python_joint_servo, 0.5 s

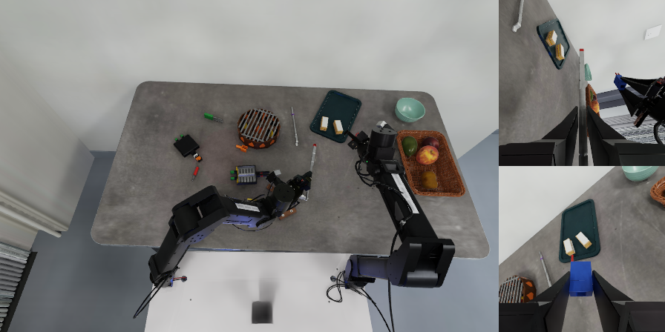R joints -4 76 58 -16 0 38, 412 -333 206, 80 -9 -60, -43 -78 -46, 24. L joints -63 118 62 48 -20 -74, 314 -167 142, 74 -65 -16, -9 -34 93, 8. Camera -126 47 979, 49 -1 -87, 1 -100 2
right.servo_j([-0.067, 1.321, 1.017, -0.275, -0.008, 0.658])
right.gripper.move(0.024)
left.servo_j([-1.094, 2.064, 1.082, 0.833, -0.346, -1.284])
left.gripper.move(0.008)

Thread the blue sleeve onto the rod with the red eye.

right.servo_j([0.092, 1.380, 0.911, 0.031, 0.053, 0.896])
right.gripper.move(0.000)
left.servo_j([-1.101, 1.929, 0.876, 1.001, -0.343, -1.475])
left.gripper.move(0.000)
